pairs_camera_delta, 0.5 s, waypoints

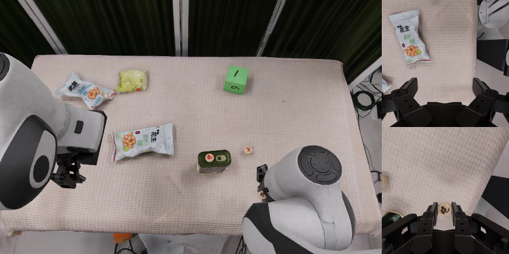R 203 184 733, -1 38 93, 35 87 -35, 22. L -232 69 588, 0 39 92, -8 92 -39, 85. Camera 839, 1 -38 -93

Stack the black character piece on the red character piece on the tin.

R: position x=-119 y=-97 z=-27 rotation rx=-0.3 ry=+0.0 rz=+0.2 grip=-22 | L: position x=-1 y=+0 z=+0 rotation rx=-0.1 ry=+0.2 rz=+0.0
